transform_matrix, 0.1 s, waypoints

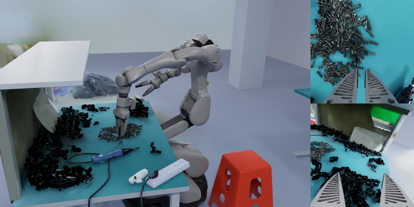R 352 -256 154, 91 1 -41, 14 -95 28, 119. L 630 209 50, 11 -2 -99, -47 88 -7, 21. Camera 987 1732 810, -34 -88 -34, -93 36 0
right matrix: 0.385 0.137 0.913 0.352 0.308 -0.951 0.012 -0.256 0.870 0.277 -0.408 0.154; gripper: 0.119
left matrix: -0.875 -0.472 0.111 0.630 -0.476 0.879 -0.015 0.209 -0.090 -0.066 -0.994 0.050; gripper: 0.021

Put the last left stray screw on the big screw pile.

left matrix: -0.834 -0.540 0.115 0.636 -0.544 0.839 -0.009 0.231 -0.091 -0.070 -0.993 0.046; gripper: 0.020
